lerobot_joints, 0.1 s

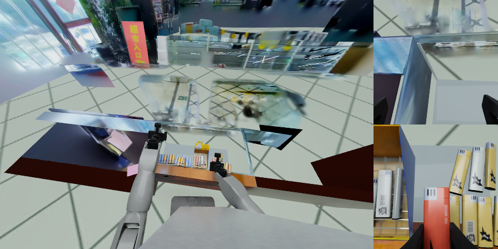R joints 16 -18 25 94 -40 -30 -34, 404 -161 106, 55 -4 -84, -9 -100 -1, 24. L joints -6 10 0 -97 0 39 0, 596 293 277, 79 9 -61, -2 -99 -17, 89. Torso joints -30. Base. Camera 160 60 1003, 58 1 -81, 1 -100 -1
{"right_j1.pos": 16.3, "right_j2.pos": -18.3, "right_j3.pos": 24.5, "right_j4.pos": 94.0, "right_j5.pos": -40.0, "right_j6.pos": -30.2, "right_j7.pos": -34.4, "right_grip.pos": 27, "left_j1.pos": -5.8, "left_j2.pos": 9.7, "left_j3.pos": -0.5, "left_j4.pos": -96.7, "left_j5.pos": 0.0, "left_j6.pos": 39.2, "left_j7.pos": -0.3, "left_grip.pos": 99, "t1.pos": -30.0, "forward.pos": 0.0, "left.pos": 0.0, "turn_left.pos": 0.0}

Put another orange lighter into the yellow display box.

{"right_j1.pos": 16.3, "right_j2.pos": -18.3, "right_j3.pos": 24.5, "right_j4.pos": 94.0, "right_j5.pos": -39.9, "right_j6.pos": -30.3, "right_j7.pos": -34.9, "right_grip.pos": 0, "left_j1.pos": -5.8, "left_j2.pos": 9.7, "left_j3.pos": -0.5, "left_j4.pos": -96.7, "left_j5.pos": 0.0, "left_j6.pos": 39.2, "left_j7.pos": -0.3, "left_grip.pos": 99, "t1.pos": -30.0, "forward.pos": 0.0, "left.pos": 0.0, "turn_left.pos": 0.0}
